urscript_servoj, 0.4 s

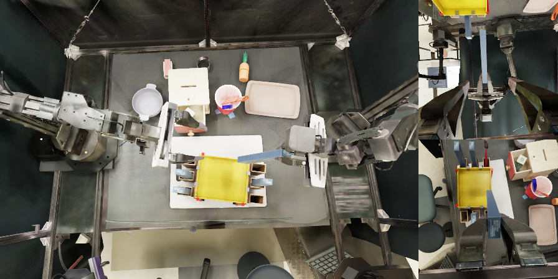R joints 36 -22 8 -25 78 44, -121 -156 351, 10 58 -81, 99 -14 2, 12. L joints -15 -20 21 14 29 164, -83 31 350, -12 -87 -48, 99 -13 -1, 65. Camera -221 20 925, 25 -1 -97, -4 -100 0
servoj([0.6255, -0.3774, 0.1385, -0.4421, 1.3637, 0.7705]) # right
rq_move(209) # right
servoj([-0.2643, -0.3487, 0.3626, 0.2480, 0.5070, 2.8677]) # left
rq_move(2) # left

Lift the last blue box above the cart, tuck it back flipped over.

servoj([0.4852, -0.2575, 0.0478, -0.1593, 1.5589, 0.6268]) # right
rq_move(255) # right
servoj([-0.2721, -0.3467, 0.3732, 0.2410, 0.5084, 2.8749]) # left
rq_move(1) # left
